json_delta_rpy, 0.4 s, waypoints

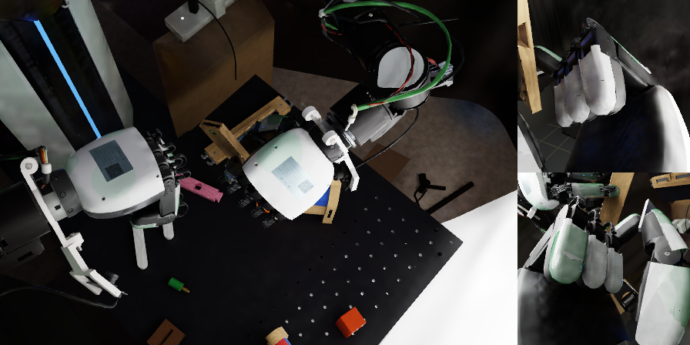R 382 -98 280, -27 48 -84, -36 -86 -37, 1, tips 38 85 66, 39 58 70, 23 75 4, 40 72 -8, 55 70 -19. L 407 18 248, -88 -9 -47, 15 -98 -9, 9, tips 19 -89 78, 18 -52 80, 14 -73 18, 31 -73 7, 48 -74 -3. Camera 647 -201 913, -28 30 -91, 73 68 0

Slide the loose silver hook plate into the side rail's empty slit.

{"right": {"position": {"x": -15.0, "y": 23.5, "z": 22.8}, "rotation": {"roll": -4.0, "pitch": 4.2, "yaw": 15.3}, "grip": 0.00, "thumb": {"thumb_x": 0.0, "thumb_y": 0.2, "thumb_z": 0.1}, "index": {"index_x": 0.0, "index_y": -0.1, "index_z": 0.0}}, "left": {"position": {"x": -22.1, "y": -34.8, "z": -22.1}, "rotation": {"roll": -3.4, "pitch": 6.7, "yaw": 0.4}, "grip": 0.00, "thumb": {"thumb_x": -0.1, "thumb_y": -0.7, "thumb_z": 0.2}, "index": {"index_x": 0.0, "index_y": 0.2, "index_z": 0.1}, "middle": {"middle_x": 0.0, "middle_y": 0.0, "middle_z": 0.1}}}
